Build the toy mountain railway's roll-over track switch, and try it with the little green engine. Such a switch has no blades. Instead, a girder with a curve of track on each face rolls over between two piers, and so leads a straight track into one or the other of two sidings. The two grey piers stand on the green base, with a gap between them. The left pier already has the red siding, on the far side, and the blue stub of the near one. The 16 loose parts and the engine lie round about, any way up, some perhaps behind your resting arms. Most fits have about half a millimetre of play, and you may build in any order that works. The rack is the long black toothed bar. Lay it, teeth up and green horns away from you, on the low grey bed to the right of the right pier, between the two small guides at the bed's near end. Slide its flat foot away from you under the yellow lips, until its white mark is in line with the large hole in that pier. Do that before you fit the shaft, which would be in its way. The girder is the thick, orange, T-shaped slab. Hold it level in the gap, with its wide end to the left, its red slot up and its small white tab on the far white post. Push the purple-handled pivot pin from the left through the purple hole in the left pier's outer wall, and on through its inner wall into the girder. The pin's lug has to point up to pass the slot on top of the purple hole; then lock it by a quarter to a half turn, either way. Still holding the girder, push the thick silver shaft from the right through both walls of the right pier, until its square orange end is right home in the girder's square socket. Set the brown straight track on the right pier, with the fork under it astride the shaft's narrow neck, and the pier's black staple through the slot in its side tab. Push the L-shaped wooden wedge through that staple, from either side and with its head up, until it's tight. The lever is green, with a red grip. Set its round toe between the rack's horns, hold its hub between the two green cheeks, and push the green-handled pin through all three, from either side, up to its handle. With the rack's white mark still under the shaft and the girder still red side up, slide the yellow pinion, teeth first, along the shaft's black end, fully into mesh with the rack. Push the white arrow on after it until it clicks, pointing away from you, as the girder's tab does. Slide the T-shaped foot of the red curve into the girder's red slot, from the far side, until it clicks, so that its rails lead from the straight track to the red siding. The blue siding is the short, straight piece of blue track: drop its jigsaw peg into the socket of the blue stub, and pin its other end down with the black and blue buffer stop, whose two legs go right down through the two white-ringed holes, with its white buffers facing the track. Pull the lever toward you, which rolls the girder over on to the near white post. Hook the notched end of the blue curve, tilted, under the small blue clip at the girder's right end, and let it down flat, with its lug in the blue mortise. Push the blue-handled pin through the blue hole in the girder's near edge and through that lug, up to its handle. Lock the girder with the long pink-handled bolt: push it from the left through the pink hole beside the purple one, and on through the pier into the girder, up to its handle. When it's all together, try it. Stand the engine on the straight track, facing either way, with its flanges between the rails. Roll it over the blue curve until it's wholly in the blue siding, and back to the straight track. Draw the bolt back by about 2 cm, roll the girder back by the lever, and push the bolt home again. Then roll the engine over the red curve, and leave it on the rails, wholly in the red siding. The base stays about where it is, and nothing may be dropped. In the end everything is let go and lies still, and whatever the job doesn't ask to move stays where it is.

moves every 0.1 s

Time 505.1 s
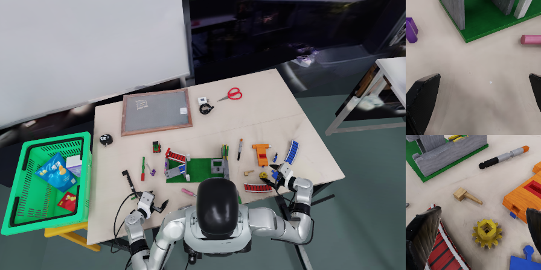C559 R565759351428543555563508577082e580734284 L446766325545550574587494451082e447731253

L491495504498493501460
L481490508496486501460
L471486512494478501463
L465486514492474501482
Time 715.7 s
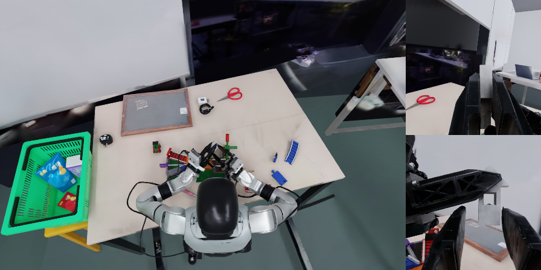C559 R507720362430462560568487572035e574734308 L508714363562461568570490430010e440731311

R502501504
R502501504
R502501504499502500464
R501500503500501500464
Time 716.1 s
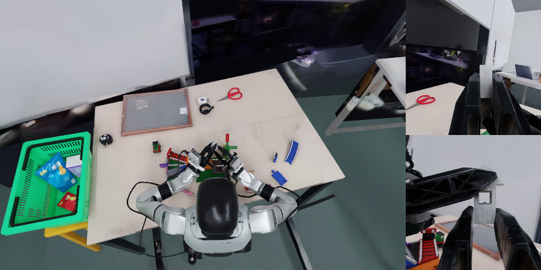C559 R507720363431462561570487571020e574734308 L508714363562461568570490430010e440731311

R500500501500500500479
R500500501500500499481
R500500500500500500481
R500500500500500500481
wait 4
L501500500500500500516
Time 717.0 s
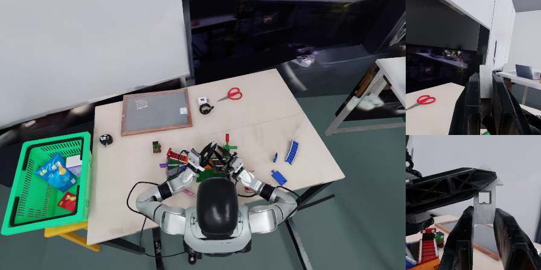C559 R507720363430462561569487571020e574734308 L508714363562461568571490430010e440731311

L500500500500500500516
L500500500500500500512
hold
hold
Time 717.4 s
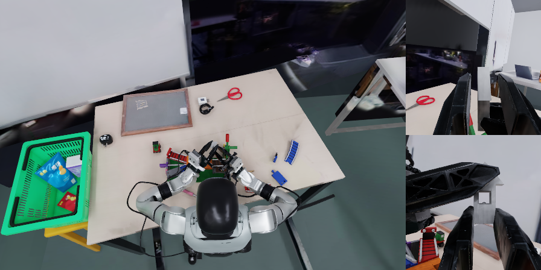C559 R507721363430463561569487571020e574734308 L508713363562461568570490430025e439731311

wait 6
L493505493
L487509486
L488493487504501495500
L493473492508503490500
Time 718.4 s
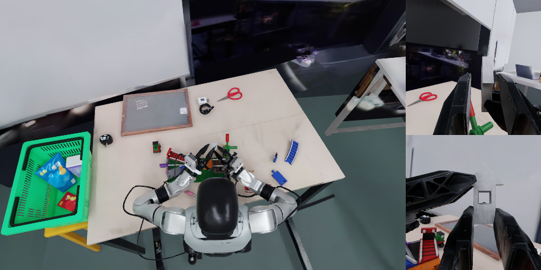C559 R507720363430462561569487571020e574734308 L505715361562461569571489430025e437731308

L488454506509502483506
L482444517507501479506
R504493499493498503490 L464454528501498478500
R509485499487496506490 L450467533496495480500
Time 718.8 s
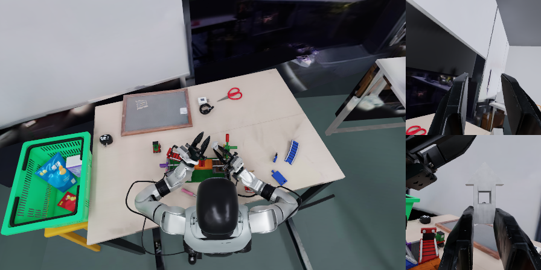C559 R508720363431464562569491572020e576732308 L497697366550442564566478428030e438729311

R514480496477492511490 L437488532490492483500
R517478495471490514490 L433500529488492485500
R519484494466488517490 L430513520486492487500e482492473
R520491494464488519490 L430518514485492488500e483492469
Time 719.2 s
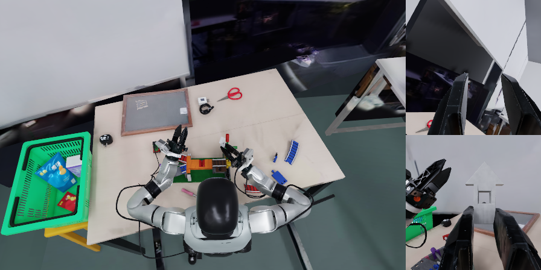C559 R516714362429475565560526576020e583722304 L475699375534447578567456441030e432725304

R521502494463488520490 L432523503485493491500
R522510495463488519490 L434523496486494493500
R522521495463488519490 L438526487485495495500
R522529495463488519490e486556463 L441526480484496496500e498503448
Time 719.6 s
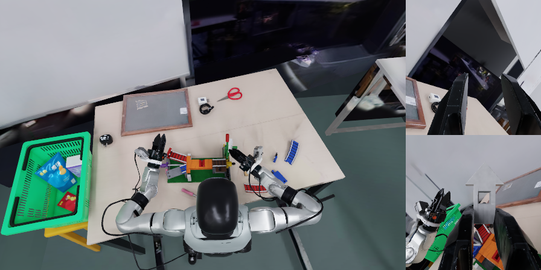C559 R523721360424488564538572558020e586718297 L452713372523465591567439459030e427720289

R525536497465489518490 L449527472480498502500
R531541498468488513490 L456526467477500508500
R530555495468488510490 L472526469476503511500
R525562492467488513490 L481528471475504511500
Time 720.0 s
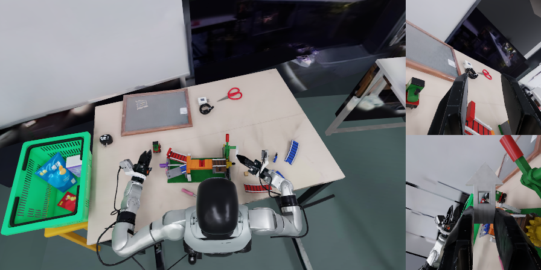C559 R531734360419495558517593533020e578737291 L438724362524493597572434477030e428718273

R518555493474490511490 L490523479480504509500
R513548495479493509490e493504518 L494519485484504507500e502495491
R508538495484495506490e491506515 L496508493492502504500e503507496
R505530495487496504490 L496506496495500503500
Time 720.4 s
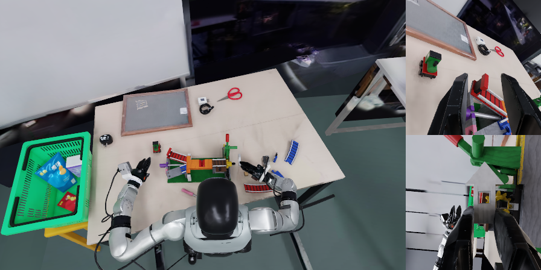C559 R536752359414499551503600507020e576738297 L437731355529514595576436486030e429715269

R499521496492497502490 L496505498497499502500
R491516496494497502490 L496503499
R491508497496498502490 L496502499e502509499
R495503499 L496502499e502509499
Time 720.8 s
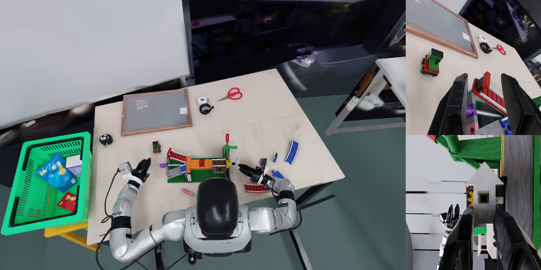C559 R535757358413501549501600501020e574739299 L437731355529515595576437487030e429717269

L496502499
L498502499
hold
R499499499
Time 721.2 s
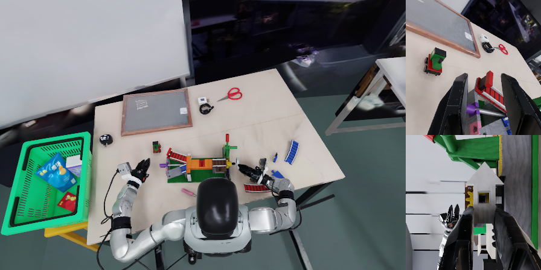C559 R534757358413501549501600500020e574739299 L436732355528517595577437488030e429717268

hold
hold
hold
hold
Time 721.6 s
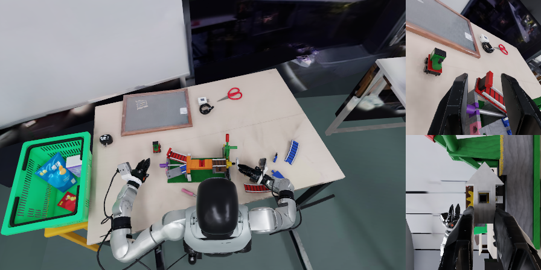C559 R534757358413501548500600500020e574739299 L436732355528516595577437488030e430718268

hold
R498499500
R496499500
R494499500
R492498499
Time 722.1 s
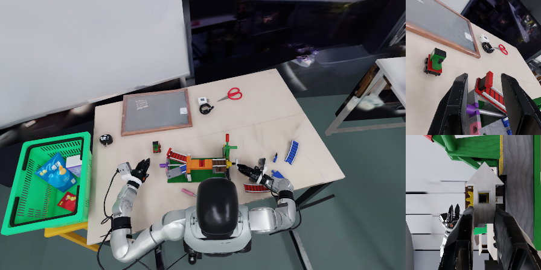C559 R533757358413501548501600499020e574739299 L436732355528516595577437488030e430718268

R492499499
R493499499
R493498499e492508497
R492499499e491509497
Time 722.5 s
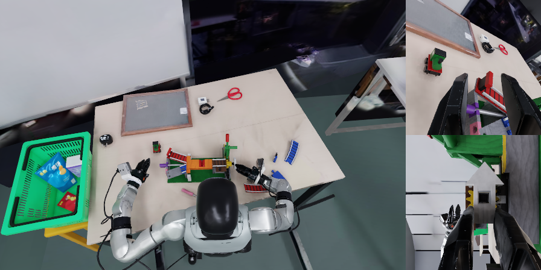C559 R531757358413500549500600499020e572741298 L436732355528516595577437488030e430718268

R492500499
R494500499
R493500499
R493499499
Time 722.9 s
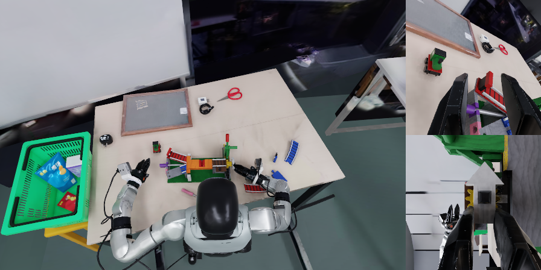C559 R529757358413501548501600499020e570742298 L436732355528516595577437488030e430718268

R495499499
R497499499
R497499499
R497499499
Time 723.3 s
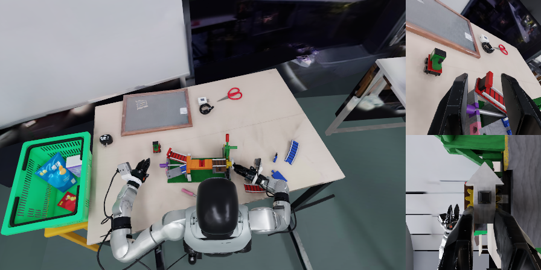C559 R529757358413501549501600499020e570743298 L436732355528516595577437488030e430718268

R497499499
R498499499
R498499499
R498499499
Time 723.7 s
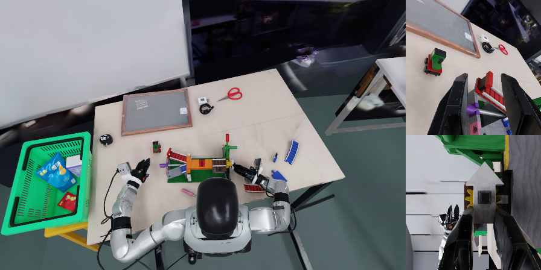C559 R529757358413501549501600499020e570743297 L436732355528516595577437488030e430718268

R498499499
R498499499
R498499499
R498499499
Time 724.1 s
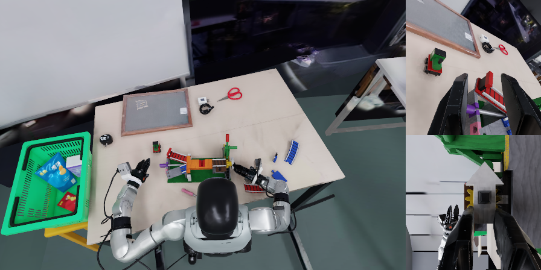C559 R529757358413501549501600500020e570743297 L436732355528516595577437488030e430718268

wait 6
R499499500
hold
R499500500500500500516
R499500500500500500516
R500500500500500500512
R505502502
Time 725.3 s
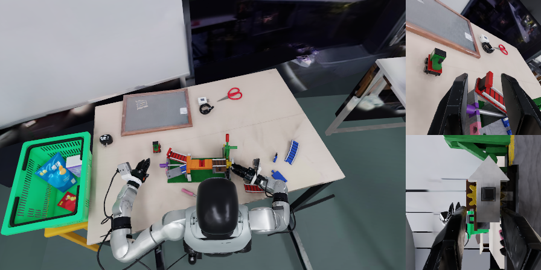C559 R527756357412500547500600500034e569743297 L436732355528516595577437488030e430718268

R505502502
R504502502
R503502501
R502501501
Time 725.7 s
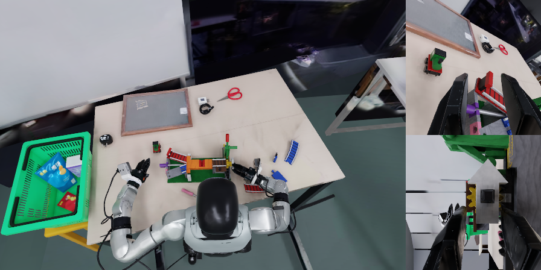C559 R528756358412500548500600500034e570743297 L436732355528516595577437488030e430718268

hold
hold
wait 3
R509500494
R518501489
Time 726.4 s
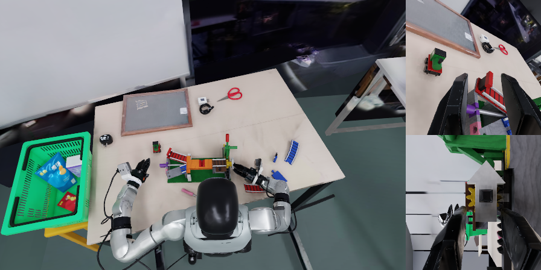C559 R530756357413501549501600500034e571742297 L436732355528516595577437488030e430718268

R520501489503495495500
R516503491507491489500
R510506494510486482500
R506507496513484479500
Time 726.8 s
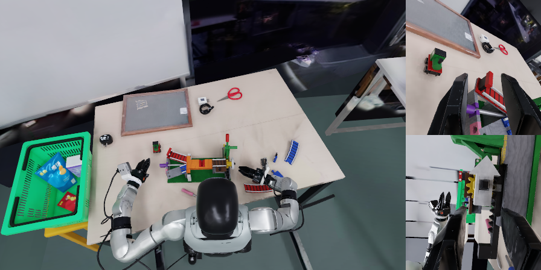C559 R536756355409509540514599510034e576737299 L436732355528516595577437488030e430718268

R505508498517482475500
R506509498519480472500
R505508498522478472500
R506508498523477472500
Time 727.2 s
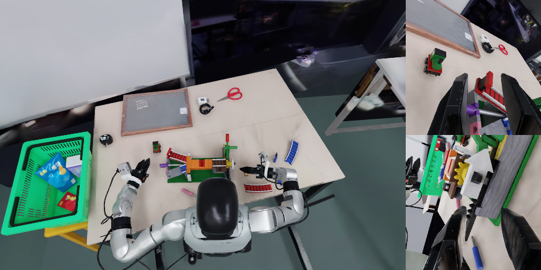C559 R538758354408531522538584538034e579730304 L436732355528516595577437488030e430718268

R506508498523477473500
R507507499524476473500
R507506500524475474500
R508505501524475474500
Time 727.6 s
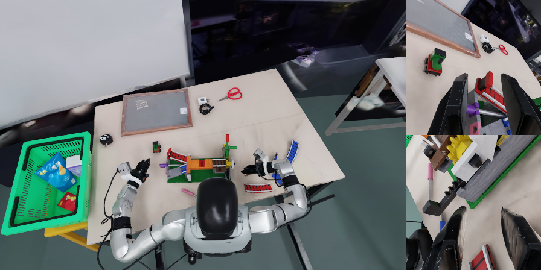C559 R540760354417555509545556570034e581725307 L436732355528516595577437488030e430718268

R508505502523474474500
R509505502522473474500
R509505502521472474500
R510505502520471474500
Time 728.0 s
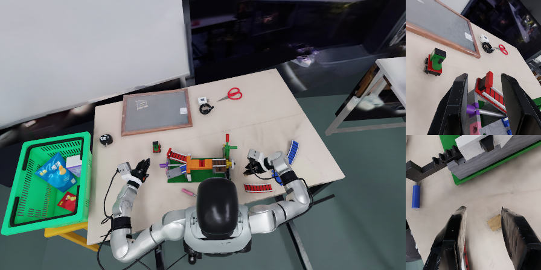C559 R542762354432573502533528590034e582721310 L436732355528516595577437488030e430718268

R511505503518470474500
R512505503516470473500
R512504503513473474500
R511504503510475476500
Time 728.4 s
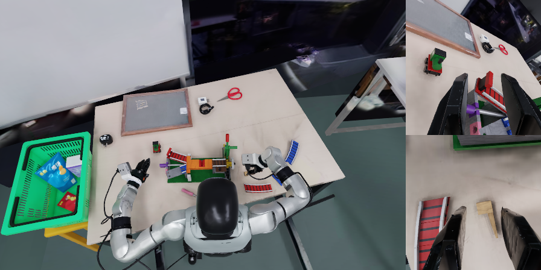C559 R545764354456590497503505600034e581717313 L436732355528516595577437488030e430718268

R509503503507480481500
R508502504506485485500
R504500503504491492500
R502498504503496496500
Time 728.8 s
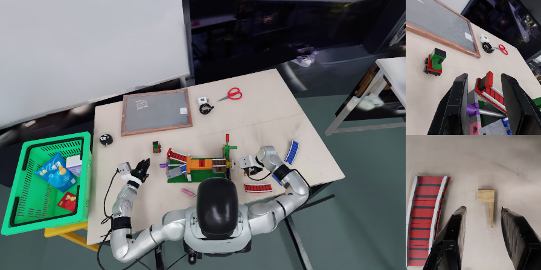C559 R548765353474596495484501599034e580715316 L436732355528516595577437488030e430718268

R500497505502498498500
R500497505503499499500
R500497505503500499500
R501497505503500499500
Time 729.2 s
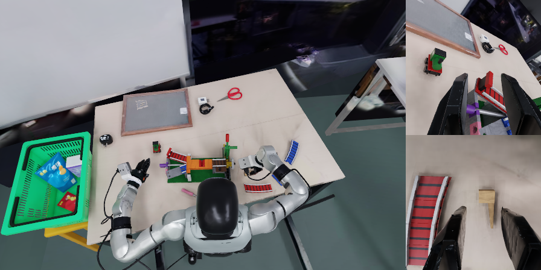C559 R548765353475597495483501599034e580715316 L436732355528516595577437488030e430718268

R501497504
R501498503
R500498502
hold
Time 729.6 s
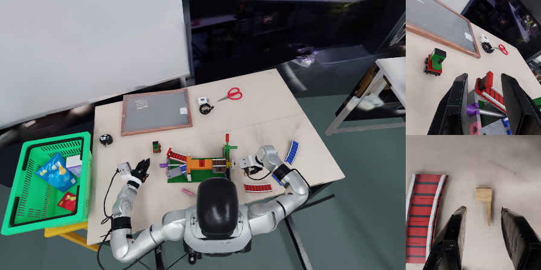C559 R548765354475597496483499599034e580715316 L436732355528516595577437488030e430718268

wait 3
R498508500
R496514501
R496516500
R498516499
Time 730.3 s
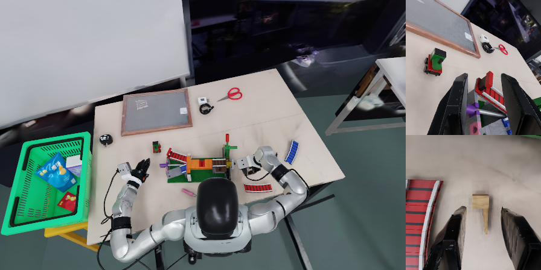C559 R546767355475597497482498598034e579716316 L436732355528516595577437488030e430718268

R499514498
R499513498
R499512498
R499512498
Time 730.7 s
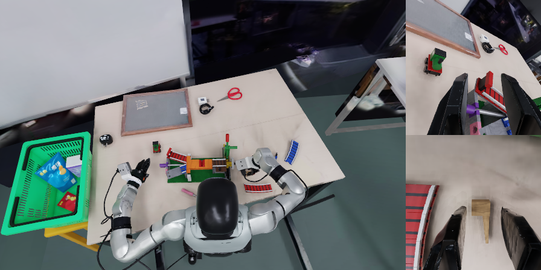C559 R545771355475597498482498598034e578718317 L436732355528516595577437488030e430718268

R499512498e498500502
R500510498e498499502
R500508497
R500505498
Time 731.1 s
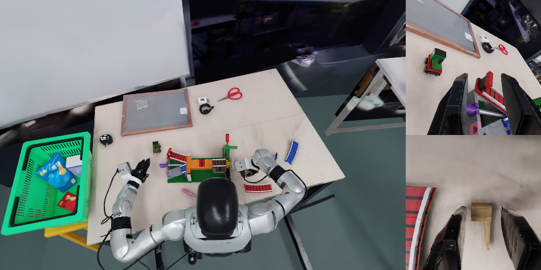C559 R545773355476597498482498598034e578718317 L436732355528516595577437488030e430718268

R500504498
R500503498
R499502498
R499503498498500500466
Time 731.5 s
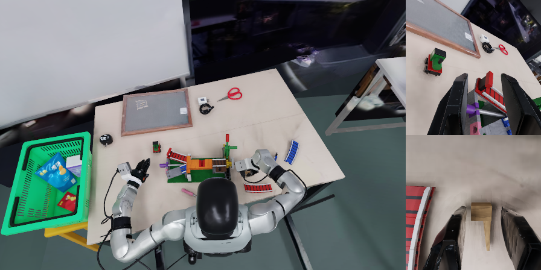C559 R545774355476597498482498598027e578718317 L436732355528516595577437488030e430718268

R499503498498500500466
R500502499499500500480
R500501499499500500483
R500501499499500500483
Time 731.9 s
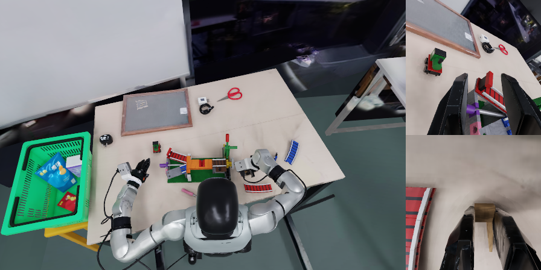C559 R545774355476597497482499598018e577718317 L436732355528516595577437488030e430718268

R500501499500500500483
hold
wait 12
R501490499 L512498500506501504493
R501480499 L524497500512502508493
